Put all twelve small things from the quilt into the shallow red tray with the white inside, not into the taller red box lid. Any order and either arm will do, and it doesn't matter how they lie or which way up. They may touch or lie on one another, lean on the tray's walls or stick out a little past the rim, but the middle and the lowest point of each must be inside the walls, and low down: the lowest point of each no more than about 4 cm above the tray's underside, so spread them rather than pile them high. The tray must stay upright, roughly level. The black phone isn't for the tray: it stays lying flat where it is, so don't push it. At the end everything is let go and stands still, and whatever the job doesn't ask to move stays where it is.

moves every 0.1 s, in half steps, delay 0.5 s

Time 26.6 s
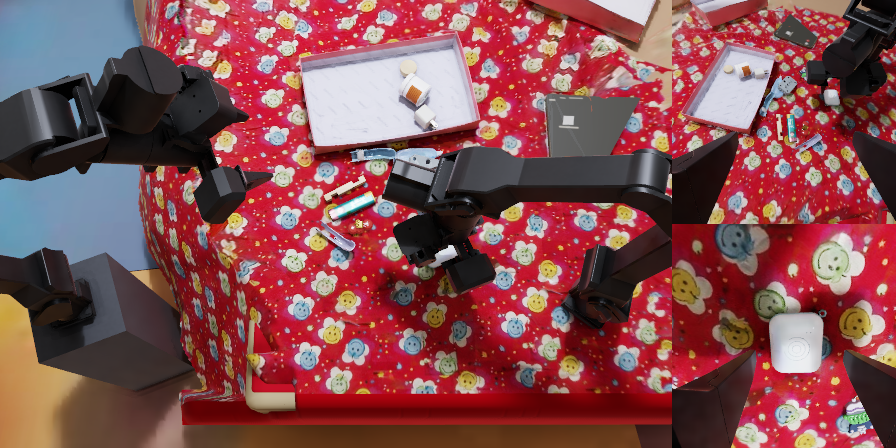C569 R534725322500600502464498593065 L470665335570566527537498407086

R500506498500500500460
R502504498500500500460
R502502500500500500460
R502500500500500500461
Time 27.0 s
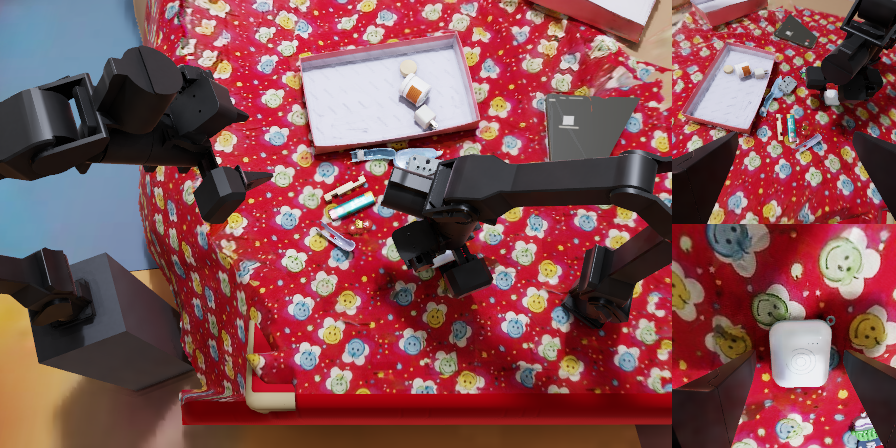C569 R534730322500600502464498593065 L470665335570566527537498407086

R502500500500500500461
R500502500500500500461
R500476500
R502452498
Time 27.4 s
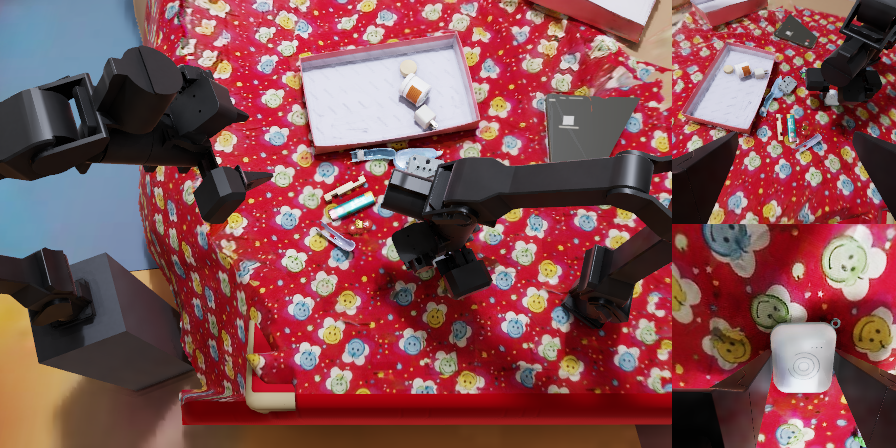C569 R534731321500600502464498593040 L470665335570566527537498407086

R504424527498516500490
R507408554496532497490
R509408583498538500490
R511422591500536500490
